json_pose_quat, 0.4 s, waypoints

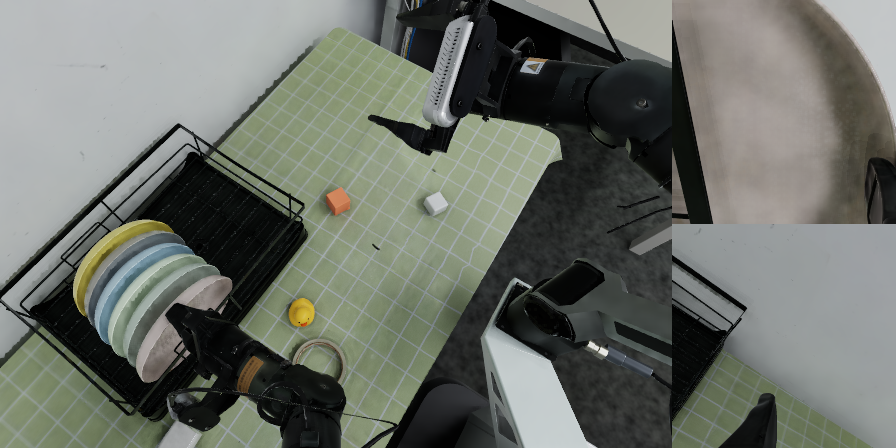R 309 -338 416, 93 2 -37, 23 -81 53, 99. L 407 -9 211, 97 -1 -25, 25 -8 96, 3. Camera 179 -13 773, 21 -35 -91, -84 -55 2
{"right": {"position": [0.309, -0.338, 0.416], "rotation": [0.164, 0.787, 0.258, 0.536], "gripper": 0.099}, "left": {"position": [0.407, -0.009, 0.211], "rotation": [0.417, 0.584, 0.535, 0.447], "gripper": 0.003}}

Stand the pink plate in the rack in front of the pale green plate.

{"right": {"rotation": [0.163, 0.788, 0.262, 0.533], "gripper": 0.100}, "left": {"position": [0.413, -0.012, 0.196], "rotation": [0.413, 0.588, 0.549, 0.428], "gripper": 0.000}}
